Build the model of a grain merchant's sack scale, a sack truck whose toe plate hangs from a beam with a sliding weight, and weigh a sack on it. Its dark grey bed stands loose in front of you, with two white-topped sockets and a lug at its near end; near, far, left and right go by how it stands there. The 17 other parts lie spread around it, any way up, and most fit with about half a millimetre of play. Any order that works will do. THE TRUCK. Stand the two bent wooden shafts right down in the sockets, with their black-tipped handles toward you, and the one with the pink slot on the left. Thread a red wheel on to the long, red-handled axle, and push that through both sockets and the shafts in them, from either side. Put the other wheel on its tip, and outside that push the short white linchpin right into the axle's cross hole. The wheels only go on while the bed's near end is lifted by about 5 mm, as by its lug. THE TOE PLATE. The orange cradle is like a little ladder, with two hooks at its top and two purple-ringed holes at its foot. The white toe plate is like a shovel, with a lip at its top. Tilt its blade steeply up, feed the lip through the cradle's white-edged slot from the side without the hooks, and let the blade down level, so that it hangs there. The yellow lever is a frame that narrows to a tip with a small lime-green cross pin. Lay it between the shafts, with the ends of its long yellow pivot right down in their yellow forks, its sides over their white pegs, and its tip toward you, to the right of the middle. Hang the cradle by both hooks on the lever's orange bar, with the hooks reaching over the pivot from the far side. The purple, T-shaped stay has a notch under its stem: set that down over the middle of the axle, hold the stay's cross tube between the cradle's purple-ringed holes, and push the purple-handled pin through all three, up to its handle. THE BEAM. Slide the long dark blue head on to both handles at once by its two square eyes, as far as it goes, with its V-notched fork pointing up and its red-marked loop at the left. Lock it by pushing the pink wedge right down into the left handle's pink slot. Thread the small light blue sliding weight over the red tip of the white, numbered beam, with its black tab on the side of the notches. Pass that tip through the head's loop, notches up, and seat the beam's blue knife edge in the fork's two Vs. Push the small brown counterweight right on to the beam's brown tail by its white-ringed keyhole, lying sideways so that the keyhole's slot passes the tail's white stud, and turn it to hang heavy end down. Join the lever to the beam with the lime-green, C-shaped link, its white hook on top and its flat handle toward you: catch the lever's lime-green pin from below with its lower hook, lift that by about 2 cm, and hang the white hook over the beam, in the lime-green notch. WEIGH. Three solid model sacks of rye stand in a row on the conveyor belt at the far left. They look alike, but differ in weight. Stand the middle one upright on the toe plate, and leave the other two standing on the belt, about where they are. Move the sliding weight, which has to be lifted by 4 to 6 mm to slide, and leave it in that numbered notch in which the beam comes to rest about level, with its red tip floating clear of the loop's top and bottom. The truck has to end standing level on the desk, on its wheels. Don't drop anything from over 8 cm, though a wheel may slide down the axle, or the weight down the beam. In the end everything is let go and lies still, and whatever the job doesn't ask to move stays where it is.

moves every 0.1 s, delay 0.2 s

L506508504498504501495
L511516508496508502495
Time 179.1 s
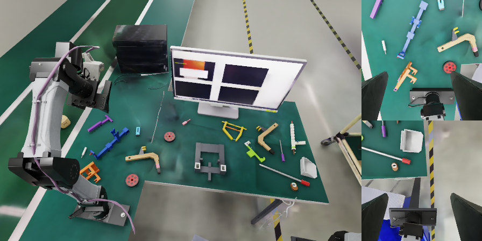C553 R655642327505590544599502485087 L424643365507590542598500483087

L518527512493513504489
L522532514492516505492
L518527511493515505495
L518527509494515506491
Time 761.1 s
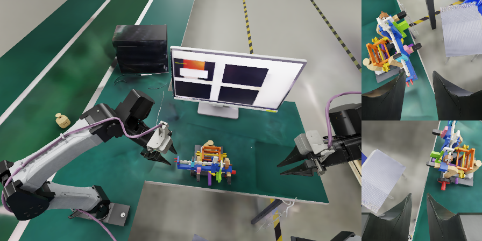C553 R571639309418557494486490598020 L491649320578553468453518414036

L494506492502501502500
L494507494502501502500
L494507494502501502500
L495506495503501502500
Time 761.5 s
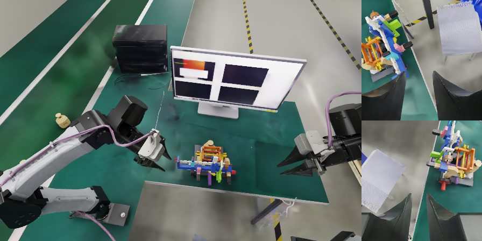C553 R571639309418557494486490598020 L488650316578553468452519414036

L495506495503500502500
L495507495502500502500
L495506495
L497505497
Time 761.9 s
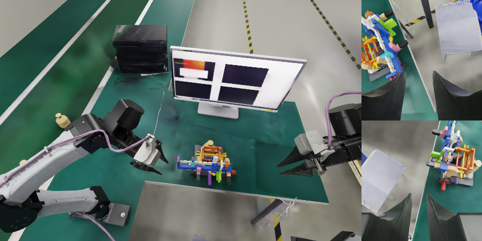C553 R571639309418557494486490598020 L486650314578554468451520415036

L499505499
L500505501
L501506502
L501505502
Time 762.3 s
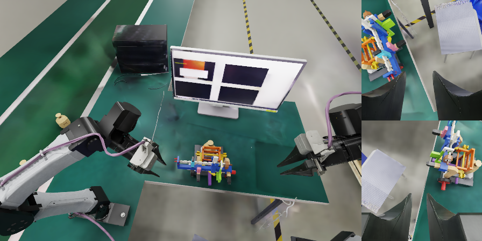C553 R571639309418557494486490598020 L485651312578553468451521415036

L501505502
L501505502
L501504502
L501503501
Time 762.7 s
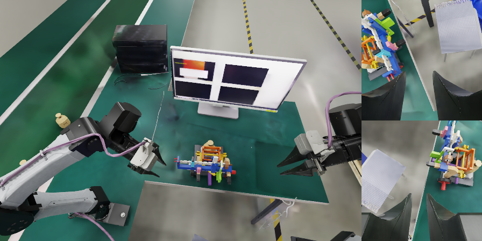C553 R571639309418557494486490598020 L484651313578554469451521415036

L501502501
hold
hold
hold
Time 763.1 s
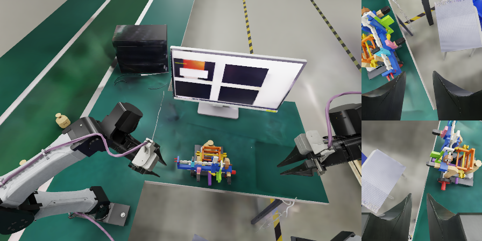C553 R571639309418557494486490598020 L485652313577555469451520415036

hold
hold
hold
hold
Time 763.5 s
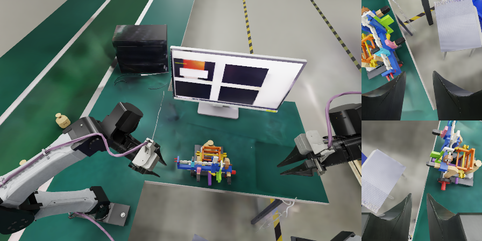C553 R571639309418557494486490598020 L485652313577555469451520415036

hold
hold
hold
hold
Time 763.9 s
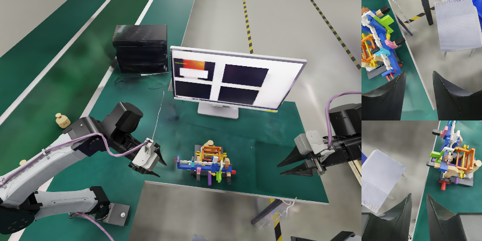C553 R571639309418557494486490598020 L485652313577556469451520415036

hold
hold
hold
hold
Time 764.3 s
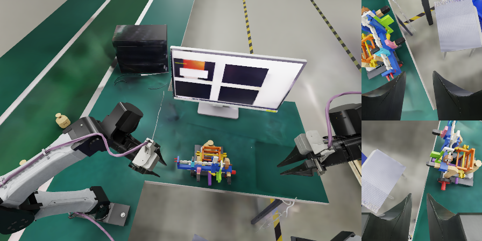C553 R571639309418557494486490598020 L485652313577556469451520415036

done
